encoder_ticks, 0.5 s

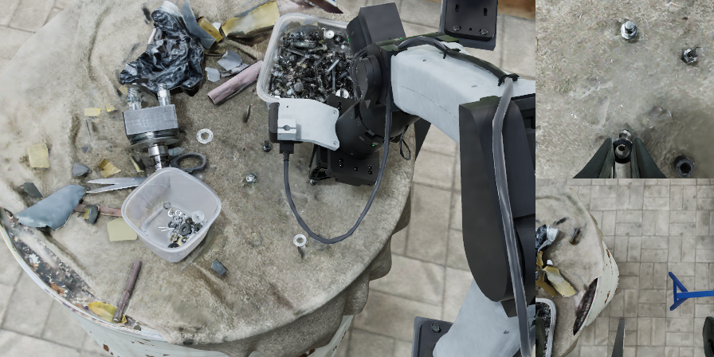R joints -13 77 99 -83 -7 -11, 278 -354 322, 49 0 -87, -1 -100 -1, 98. L joints -68 101 59 -43 -24 -75, 182 48 43, 41 8 -91, 16 -99 -1, 13. Camera 177 428 792, 8 -43 -90, -98 -18 0
1899,2919,3172,1102,1971,1925,98,1279,3195,2714,1563,1774,1189,13

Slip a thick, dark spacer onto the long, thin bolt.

1899,2919,3172,1102,1971,1925,98,1280,3204,2713,1564,1773,1190,10
